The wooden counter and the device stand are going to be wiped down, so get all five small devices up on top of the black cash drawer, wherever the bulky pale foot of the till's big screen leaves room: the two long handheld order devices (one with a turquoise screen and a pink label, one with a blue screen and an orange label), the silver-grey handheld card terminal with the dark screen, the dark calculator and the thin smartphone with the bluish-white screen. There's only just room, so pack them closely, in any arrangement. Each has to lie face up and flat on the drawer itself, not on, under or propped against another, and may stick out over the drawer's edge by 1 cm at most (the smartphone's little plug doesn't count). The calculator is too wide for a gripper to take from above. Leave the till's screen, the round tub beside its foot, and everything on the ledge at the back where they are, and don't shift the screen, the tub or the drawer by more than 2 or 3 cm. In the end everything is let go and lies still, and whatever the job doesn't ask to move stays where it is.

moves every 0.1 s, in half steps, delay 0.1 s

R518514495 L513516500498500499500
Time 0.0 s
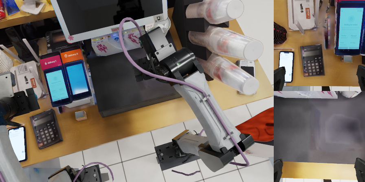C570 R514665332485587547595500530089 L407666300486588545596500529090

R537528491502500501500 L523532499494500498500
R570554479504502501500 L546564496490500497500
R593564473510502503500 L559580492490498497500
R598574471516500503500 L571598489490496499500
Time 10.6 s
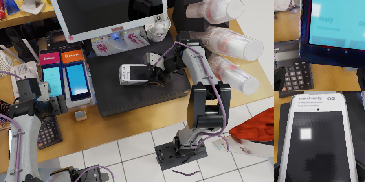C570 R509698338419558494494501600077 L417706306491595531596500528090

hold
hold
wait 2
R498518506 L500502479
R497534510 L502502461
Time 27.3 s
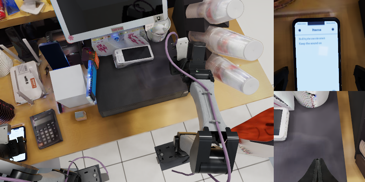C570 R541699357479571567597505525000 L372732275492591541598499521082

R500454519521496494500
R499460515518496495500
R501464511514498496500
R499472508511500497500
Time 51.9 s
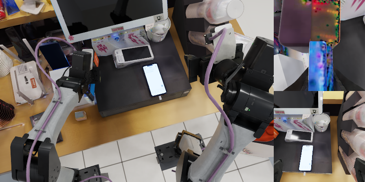C570 R546627323475556579595500530089 L454702346500579561600499501021

L504496495
L504492489
L506488483
L507484479
L509480473
L513478466
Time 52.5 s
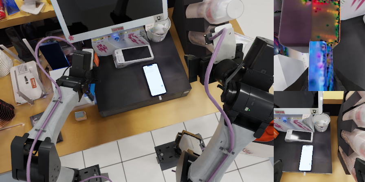C570 R546627323475556579595500530089 L454702346500580560600499500021

L515474461
L514474458
L512472462506498496490
L513470466506498496490
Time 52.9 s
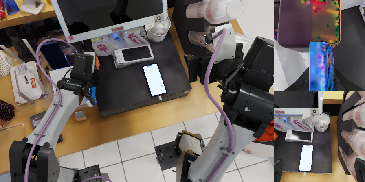C570 R546627323475556579595500530089 L455702341501582558600500499020

L512468470508498496490
L508468482509498497490
L506468489509498497490
L503468497512496495490
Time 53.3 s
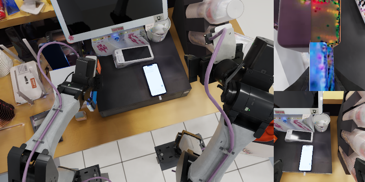C570 R546627323475556579595500530089 L457702337501583556600500498020

L503468499512496495490
L503468499512496495490
L503468499511498497490
L504470501511498497490
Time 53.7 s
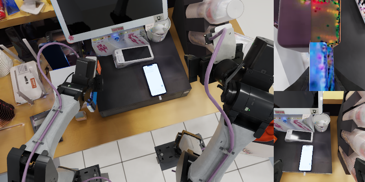C570 R546627323475556579595500530089 L457702336501583556600500499020

L503470509511498497490
L501470517514498496490
L500472519513498498490
L500474519513498498490
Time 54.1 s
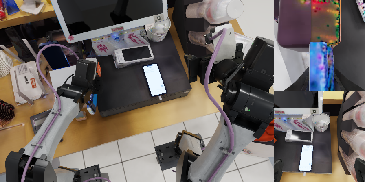C570 R546627323475556579595500530089 L457701334501583555600499499020

L502478520511498497490
L500482519509500499490
L499486515506500500490
L501490511
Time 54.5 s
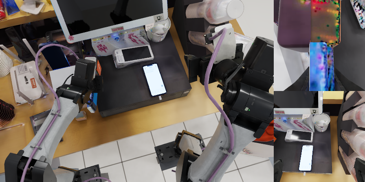C570 R546627323475556579595500530089 L458700335502582558600498499020

L501490509
L499492508
L500494506
L501496504
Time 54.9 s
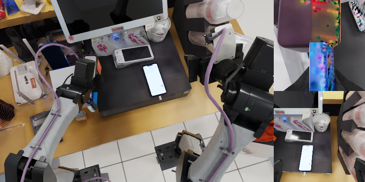C570 R546627323475556579595500530089 L458699336502581559600498499020

hold
hold
hold
L498504499
L498504499
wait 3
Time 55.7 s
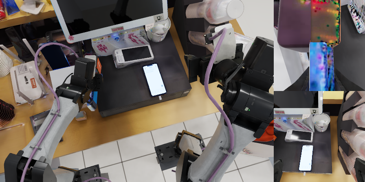C570 R546627323475556579595500530089 L458698336502580560600498499020

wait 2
L507492492
L513480485
L518466478
L523458469
L525460462502494492490
L526462458506488487490
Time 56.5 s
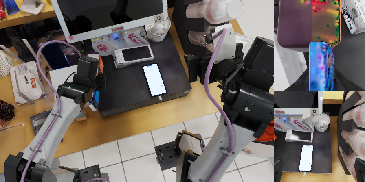C570 R546627323475556579595500530089 L461694335503580560600499497020

L528472461511482478490
L528486467513478473490
L525504475515476467490
L526508485518474464490
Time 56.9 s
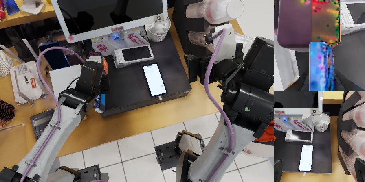C570 R546627323475556579595500530089 L467689330506576565599490502020

L529504495523472461490
L531494502529472457490
L529488507533470456490
L525484508534470454490
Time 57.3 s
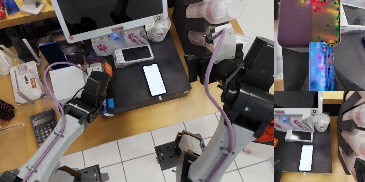C570 R546627323475556579595500530089 L472692328510570571596475511020

L522482509534470452490
L520480509534472452490
L519476506537472451490
L518474504537474451490
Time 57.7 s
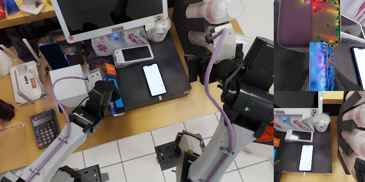C570 R546627323475556579595500530089 L476694328513559580588456518020

L516472501538474449490
L515470501538474449490
L511470499536474448490
L509470497536476447490
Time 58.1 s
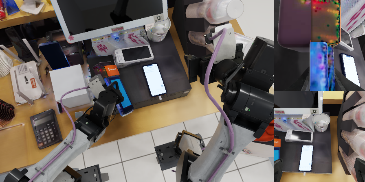C570 R546627323475556579595500530089 L479694327514546588576438520020

L508474496536476447490
L506480494534476446490
L507490492532478445490
L505498491530480447490
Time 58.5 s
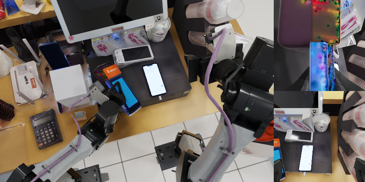C570 R546627323475556579595500530089 L482693326513530594559421517020

L501504492526482452490
L499506491522484457490
L496494494519490468490
L494488494514494477490
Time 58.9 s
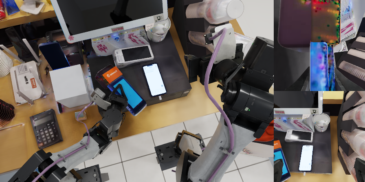C570 R546627323475556579595500530089 L484697325510520597544411514020

L493484496512496483490
L494492494508498488490
L494500492504498493490
L494508492
